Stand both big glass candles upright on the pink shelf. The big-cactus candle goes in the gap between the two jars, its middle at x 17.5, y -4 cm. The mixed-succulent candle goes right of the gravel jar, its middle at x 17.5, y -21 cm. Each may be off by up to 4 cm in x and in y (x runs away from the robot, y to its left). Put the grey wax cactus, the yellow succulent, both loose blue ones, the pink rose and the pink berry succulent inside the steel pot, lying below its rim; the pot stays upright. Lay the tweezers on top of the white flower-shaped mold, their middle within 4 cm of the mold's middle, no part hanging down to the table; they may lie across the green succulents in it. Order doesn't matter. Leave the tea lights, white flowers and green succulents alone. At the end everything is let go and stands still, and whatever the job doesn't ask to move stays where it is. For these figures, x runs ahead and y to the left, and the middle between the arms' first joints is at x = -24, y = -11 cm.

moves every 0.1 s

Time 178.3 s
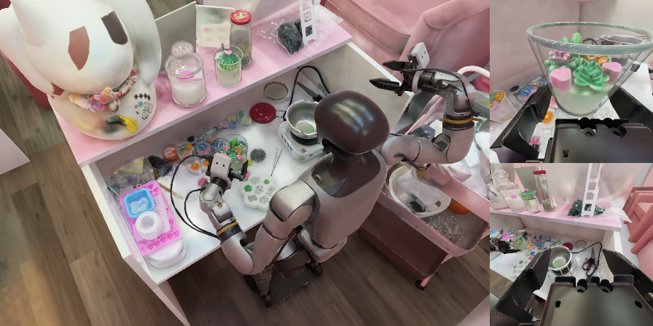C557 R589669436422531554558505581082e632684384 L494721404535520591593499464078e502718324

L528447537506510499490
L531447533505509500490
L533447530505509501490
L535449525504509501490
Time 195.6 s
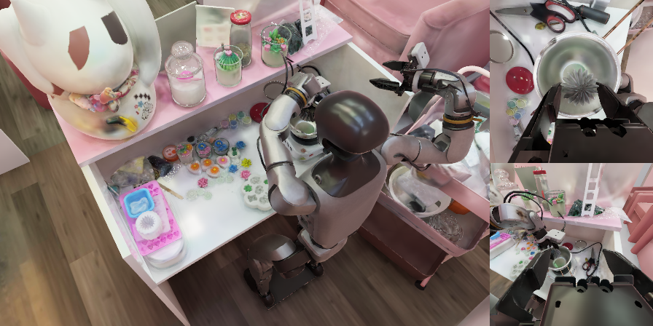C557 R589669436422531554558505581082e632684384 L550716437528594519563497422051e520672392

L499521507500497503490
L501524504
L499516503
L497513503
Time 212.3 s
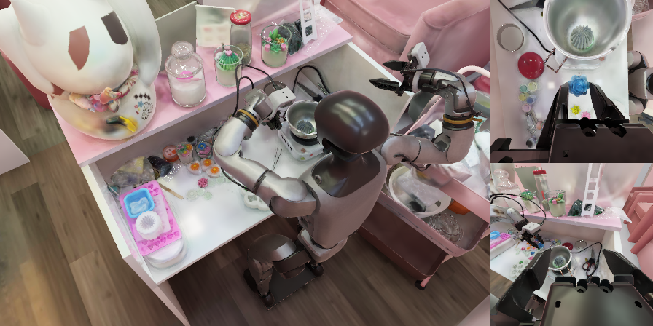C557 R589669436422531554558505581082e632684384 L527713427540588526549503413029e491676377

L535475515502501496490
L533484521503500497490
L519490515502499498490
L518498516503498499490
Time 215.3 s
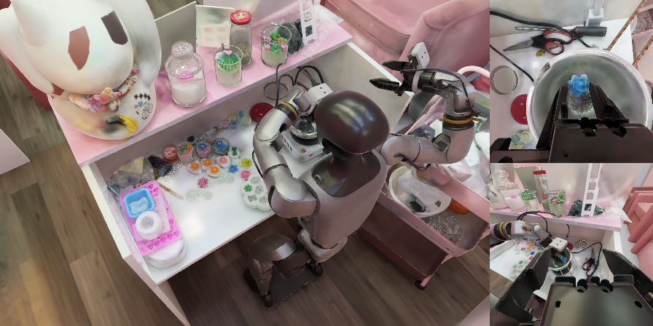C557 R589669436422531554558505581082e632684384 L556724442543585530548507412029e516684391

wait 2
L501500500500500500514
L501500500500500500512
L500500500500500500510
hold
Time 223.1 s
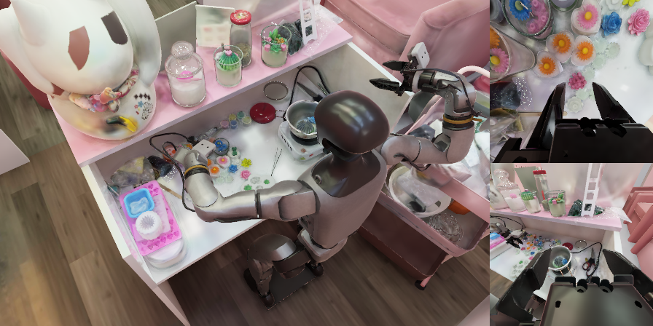C557 R589669436422531554558505581082e632684384 L467742395516596524585499448040e479686345

L499506500500499500511
L497512499500499500511
L497514499500500500507
L498510500
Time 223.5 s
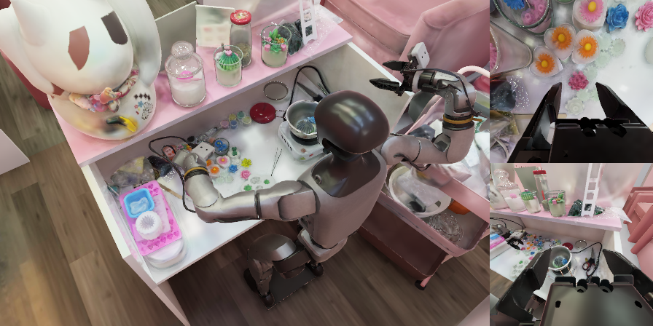C557 R589669436422531554558505581082e632684384 L467746394516596524586498449051e479687345

L499508500
L501509500
L501510500
L501510500
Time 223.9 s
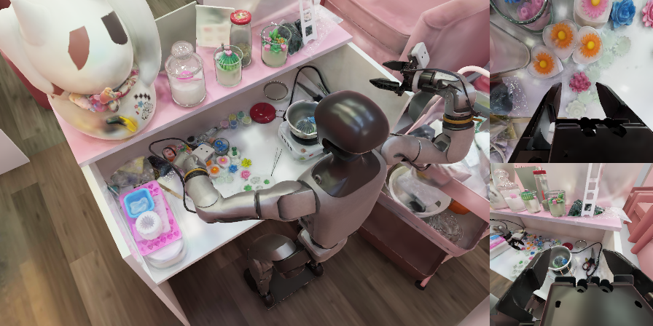C557 R589669436422531554558505581082e632684384 L466748395516596524586499448051e479689346

L500509499
L501509499
L501507499
L501505500
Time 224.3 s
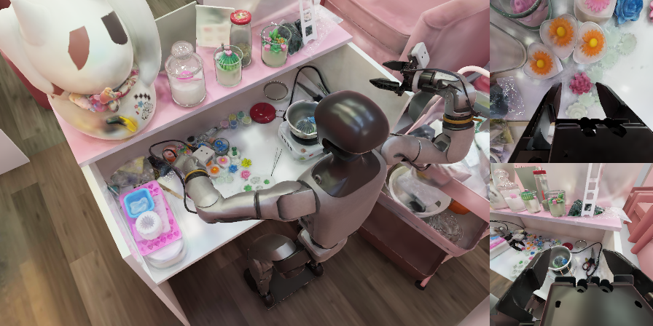C557 R589669436422531554558505581082e632684384 L466750394516596524586499448051e479690346

L501503500
L501503499
L501503499
L501503499
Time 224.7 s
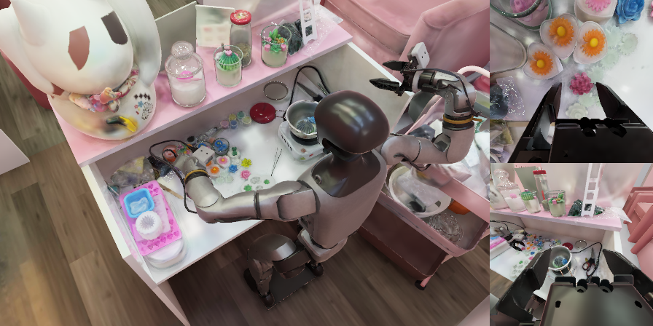C557 R589669436422531554558505581082e632684384 L466750395516596524586499448051e479690346

L501502499
L501502499
L502502499
L501503499
L501502499
L501502499
L501502499
L501502499
L501502499
L501502499
L501502499
L501502499
L501502499
L501502499
L501502499
L501502499
L501502499
L501502500
L501502500
L501502500
L501501500
L501502500
L501502500500500500460
L501501500500500500460
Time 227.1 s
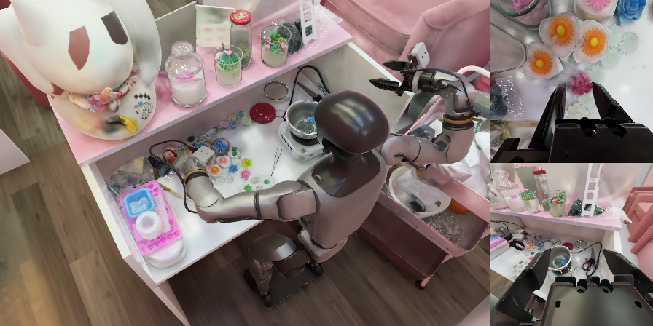C557 R589669436422531554558505581082e632684384 L466750394516596524586499448038e479690346

L501501499500500500462
L501501499500500500471
L501501499500500500471
L501501500500500500471
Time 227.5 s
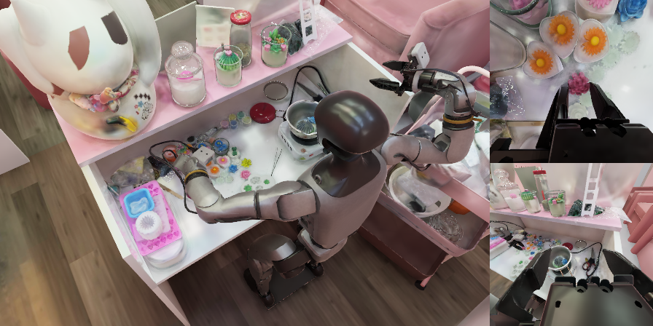C557 R589669436422531554558505581082e632684384 L466750394515596524586499448030e479690346

L501493500
L501484500
L512473508501502498490
L523468516502504496490
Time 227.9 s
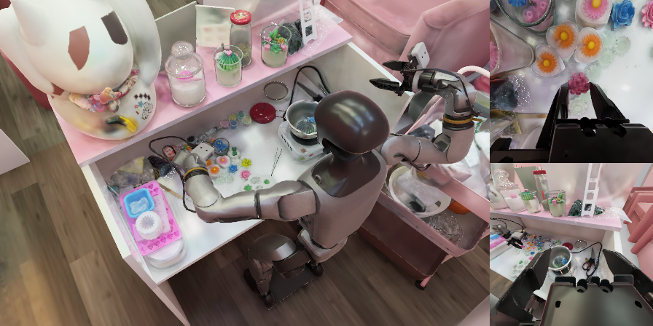C557 R589669436422531554558505581082e632684384 L466746395514596524586500448030e479688346

L533472522502506495490
L536478521502506495490
L538483521502507495490
L527489514502505496490
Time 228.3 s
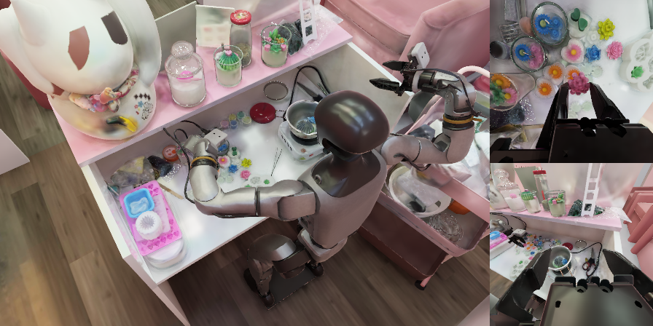C557 R589669436422531554558505581082e632684384 L477737403521595525581498442030e479685349

L526488514502505497490
L529485516503505497490
L537482520503507496490
L526488513502504497490
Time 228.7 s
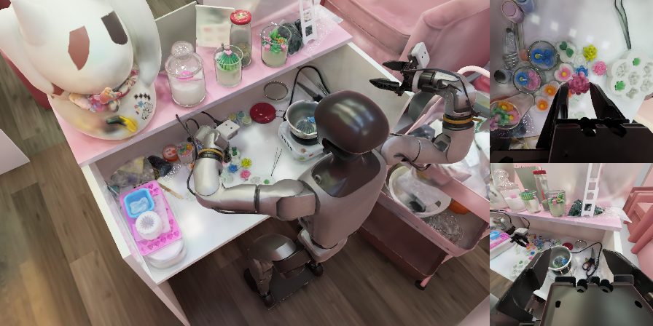C557 R589669436422531554558505581082e632684384 L487733408525593525577496437030e479684354

L526487512502504497490
L529484514502505497490
L537480519503507496490e506502521
L525487512502505497490e505503515
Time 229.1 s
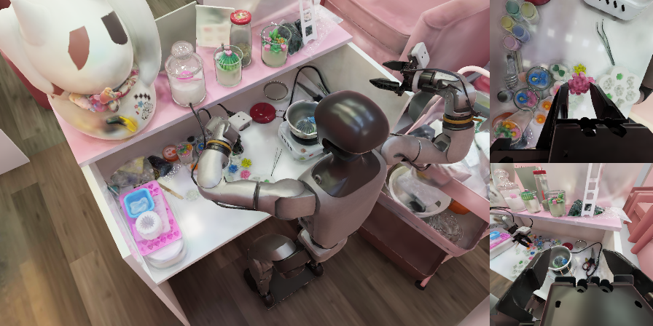C557 R589669436422531554558505581082e632684384 L497728413530592525573495432030e481684359

L524485512503504498490
L525483514503505499490
L535479517503507498490
L524486511502504498490
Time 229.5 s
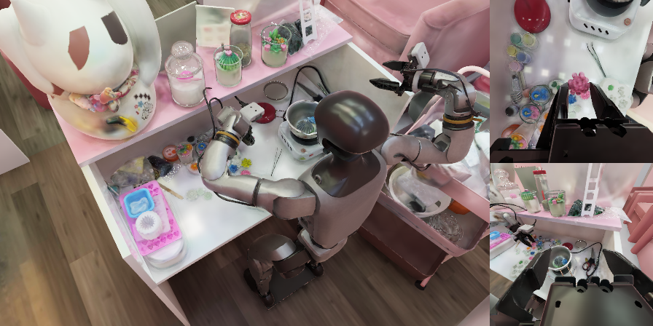C557 R589669436422531554558505581082e632684384 L505723418533591526569496428030e483683365

L524486509501504498490
L528483511502504498490
L537478514503506498490
L523486509502503498490
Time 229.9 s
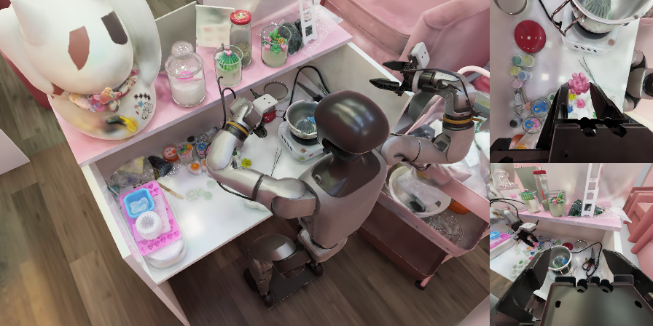C557 R589669436422531554558505581082e632684384 L515718421536590526565497424030e486681371

L524485509502504498490
L528483510503504498490
L536478513503505498490
L524485508502503499490
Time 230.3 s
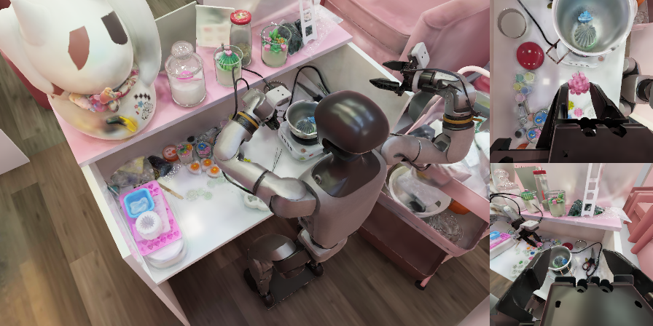C557 R589669436422531554558505581082e632684384 L524712425538588527561498421030e491679377

L523488511502502499490
L527488515504502499490
L535484519505503499490
L534493522505502499490
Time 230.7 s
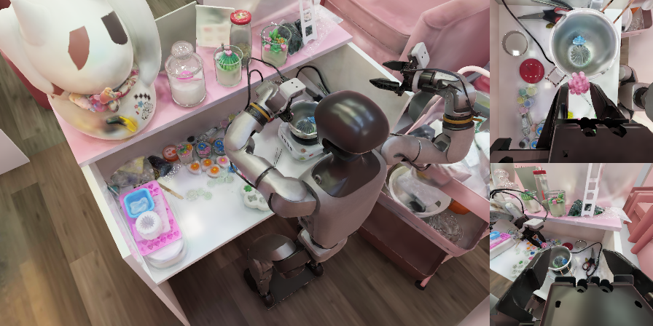C557 R589669436422531554558505581082e632684384 L535709430540587528558500418030e498678383

L531504525505501500490
L529510527505500501490
L525515526505499501490
L521519523504498502490
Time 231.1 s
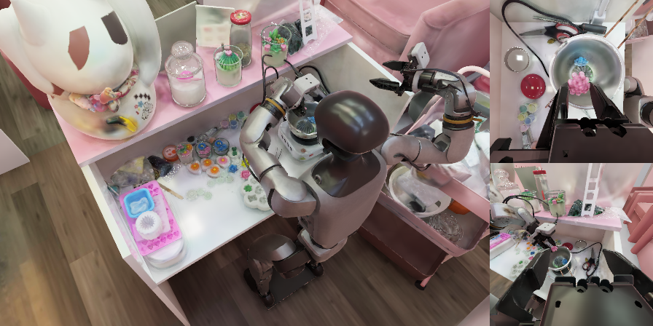C557 R589669436422531554558505581082e632684384 L545712438541586532558503418030e507680389

L517519520504499502490
L513516516504499502490
L507510511503499502490
L504510505
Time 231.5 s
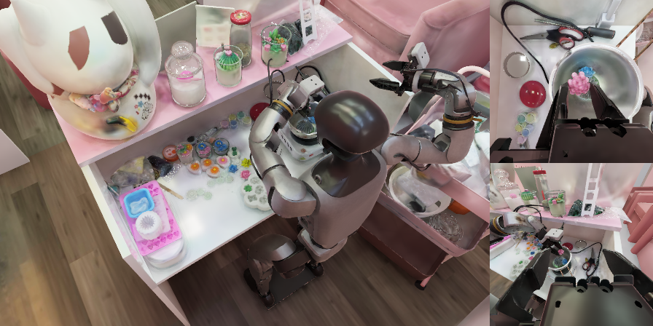C557 R589669436422531554558505581082e632684384 L549718443539585535560506420030e513683391

L502511502
L502512500
L503510500
L503508500501502502490
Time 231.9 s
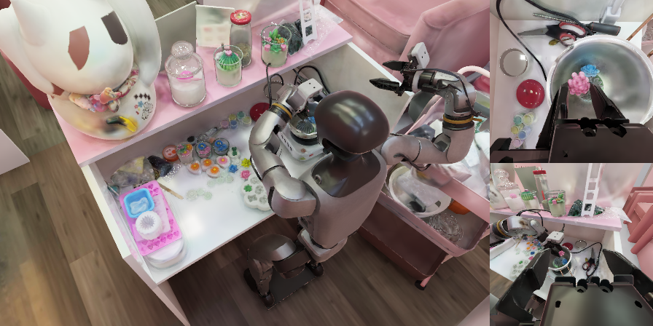C557 R589669436422531554558505581082e632684384 L548722443539585536560506421029e513686390

L504507500502502502490
L504507500
L503507500
L504505500
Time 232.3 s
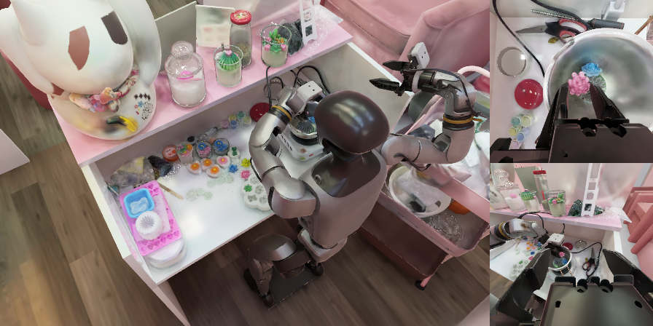C557 R589669436422531554558505581082e632684384 L548724444538585536561506421029e513687390

L505503499
L505501499
L504500499
L504500499
L504500499
L504500500
L504500500
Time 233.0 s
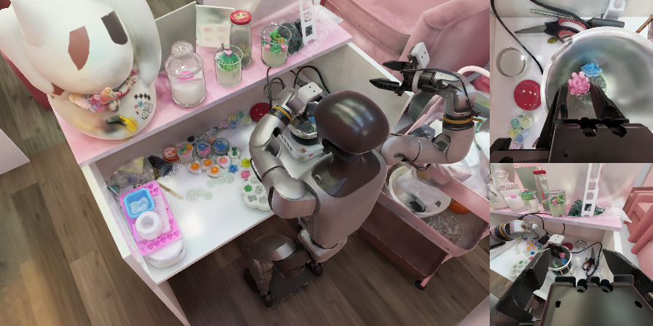C557 R589669436422531554558505581082e632684384 L549725444538585536560507420029e513688390

L503500500
hold
L502500500
hold
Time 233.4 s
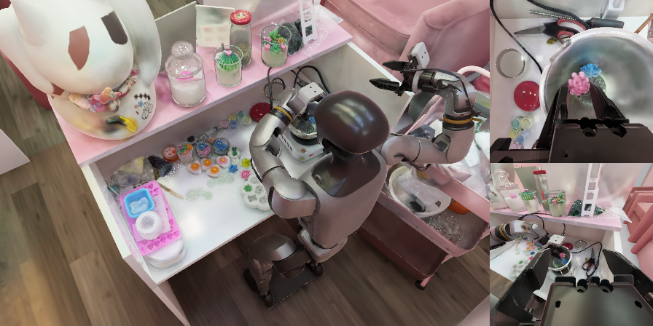C557 R589669436422531554558505581082e632684384 L549725444538585536559508420029e513688390

hold
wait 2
L500499500500501500514
L500499500500501500512
L500500500500500500510
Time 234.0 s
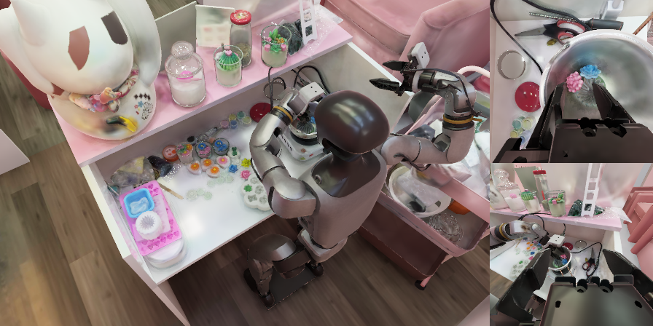C557 R589669436422531554558505581082e632684384 L549725444538585536558508419040e513688390

hold
hold
hold
L500490499
L500480499
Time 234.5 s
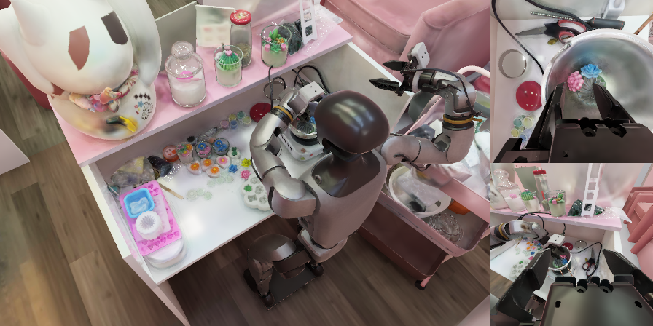C557 R589669436422531554558505581082e632684384 L549724444537585537559509420040e513687390

L497466497
L493459494498500499500
L483467485495502500500
L477478477493503501500
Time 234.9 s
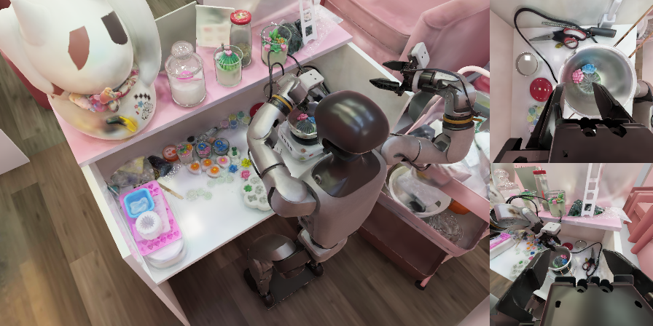C557 R589669436422531554558505581082e632684384 L544710442536586536558510419040e510678390

L470487473493504503500
L485493480495505502500
L482500481495504503500
L478505478494504503500
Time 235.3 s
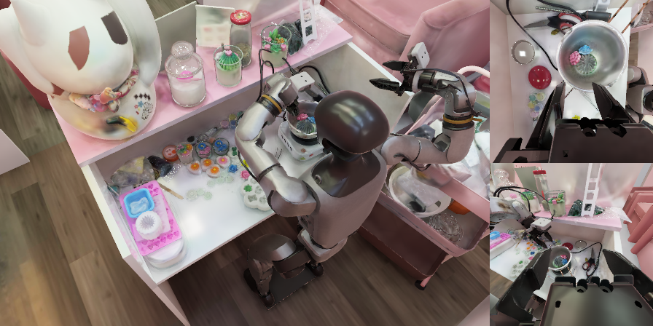C557 R589669436422531554558505581082e632684384 L537708436534589530555507417040e504674387

L469506475493504505500
L472516476493504504500
L474524480493504504500
L474528482494503504500
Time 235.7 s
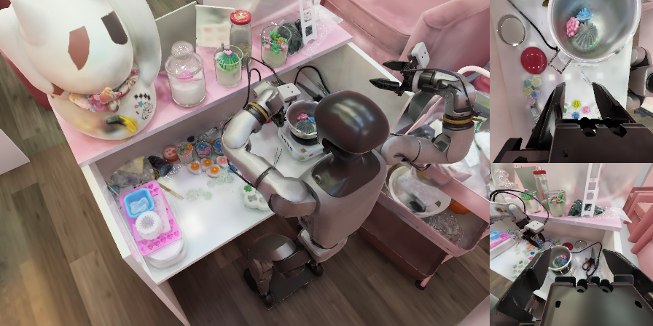C557 R589669436422531554558505581082e632684384 L525714427529593522552504414040e495675381

L484518489496502503500
L483519490497501504500
L481523490496501504500
L474530487495501505500
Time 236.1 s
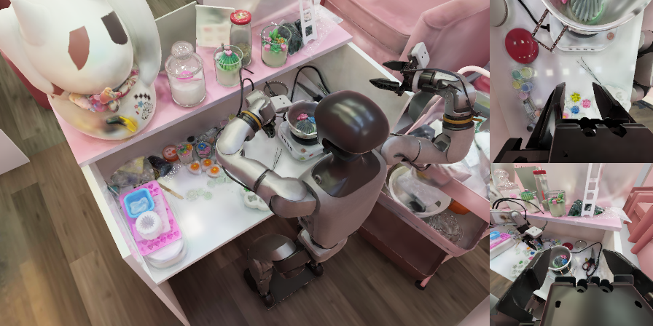C557 R589669436422531554558505581082e632684384 L518722423525596516550502413040e491678377

L482520492497501503500
L482520492498501503500
L480524491498501503500
L476528488497500504500
